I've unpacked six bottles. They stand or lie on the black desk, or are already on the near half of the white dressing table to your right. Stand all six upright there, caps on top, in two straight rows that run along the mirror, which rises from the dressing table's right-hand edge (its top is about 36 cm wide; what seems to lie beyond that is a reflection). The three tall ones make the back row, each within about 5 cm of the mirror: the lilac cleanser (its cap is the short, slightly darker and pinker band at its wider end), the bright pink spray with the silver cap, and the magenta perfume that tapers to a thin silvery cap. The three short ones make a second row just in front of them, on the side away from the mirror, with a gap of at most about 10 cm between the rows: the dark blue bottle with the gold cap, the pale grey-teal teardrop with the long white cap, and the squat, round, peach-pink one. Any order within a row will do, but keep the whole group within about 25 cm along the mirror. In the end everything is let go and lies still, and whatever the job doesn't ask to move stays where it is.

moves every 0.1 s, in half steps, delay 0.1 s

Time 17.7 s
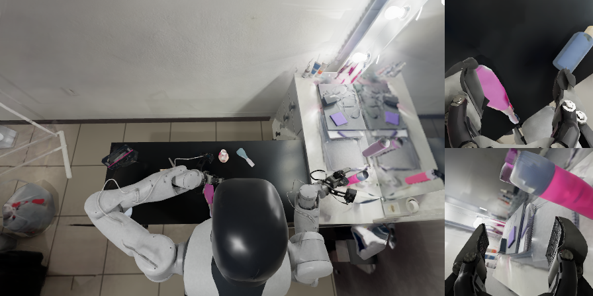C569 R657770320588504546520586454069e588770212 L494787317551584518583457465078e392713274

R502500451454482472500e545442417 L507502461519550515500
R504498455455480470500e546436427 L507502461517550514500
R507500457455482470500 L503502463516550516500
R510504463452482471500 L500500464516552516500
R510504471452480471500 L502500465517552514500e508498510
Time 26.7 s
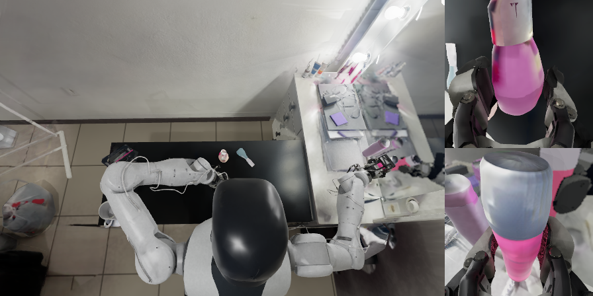C569 R709773336588510546546502411044e625753233 L507788310550586492435531431056e414689294

R514526512494518506490 L557496526473470461490
R509526508496512502490 L555496529473470461490e489570498
R504530505496508502490 L553498528475470462490e493572496
R501534503 L554498527473470461490
R498528503e476520518 L552500523472470462490
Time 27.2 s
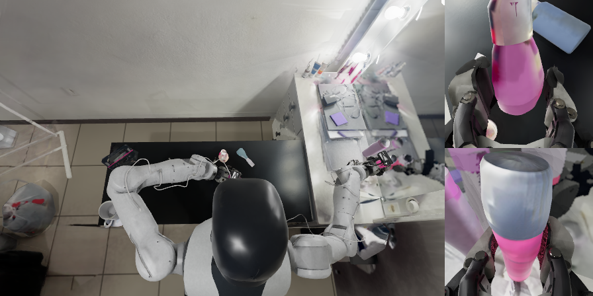C569 R712779338593514535536499407044e622755244 L521786317579561492468531410056e412704294

R499524502e475520512 L548504522476472465490
R499524497 L544504520476474465490
R501514498 L537508517478476468490
R500510500 L532512514481478471490e511568483
R500506500 L525514509482480473490e511564481
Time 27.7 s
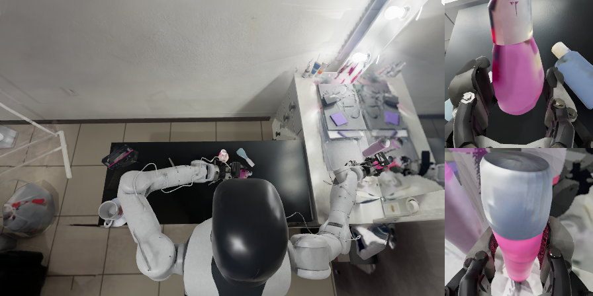C569 R712784338593514535535499406044e619758246 L533787323595531505500515401056e415721292

L521516509482480476490
L516520506484482480490
Re487510506 L512522503486484481490
Re485512504 L507528500490488486490
R498504499 L506534499493492493490
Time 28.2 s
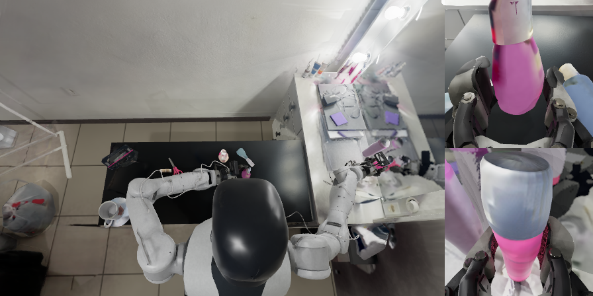C569 R712785338593514535535499406044e618759247 L536792325597515516516502401056e418732289

R500500500 L503532499495496497490
L503526499
L501520498
L502518497
L501514498
